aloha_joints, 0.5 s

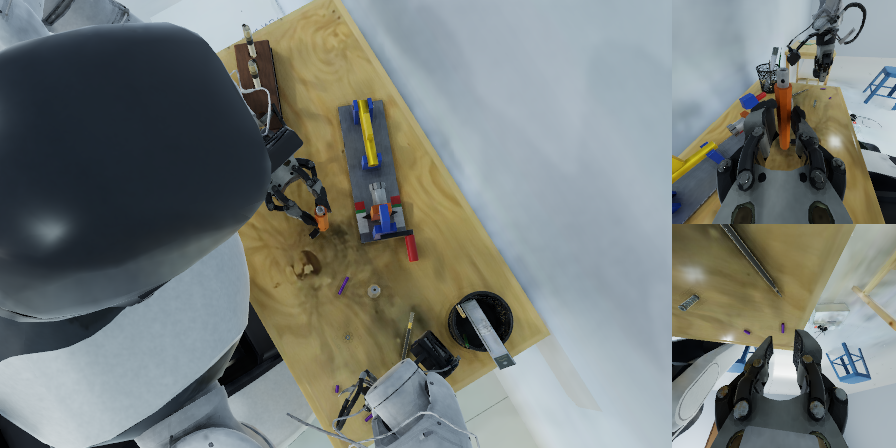R joints 9 -22 -54 -122 11 39 38, 175 -301 48, -12 -1 -99, 20 -98 -1, 27. L joints 67 -48 -13 -86 71 -11 42, 243 2 121, 26 -97 0, -97 -26 -1, 18. Camera 155 -197 1359, 8 14 -99, 86 -51 0
[1.168, -0.843, -0.220, -1.497, 1.237, -0.189, 0.727, 0.15, 0.151, -0.377, -0.942, -2.131, 0.184, 0.687, 0.655, 0.23]

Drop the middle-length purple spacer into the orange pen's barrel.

[1.168, -0.843, -0.220, -1.497, 1.237, -0.189, 0.727, 0.00, 0.050, -0.413, -0.880, -2.082, 0.214, 0.698, 0.624, 0.23]
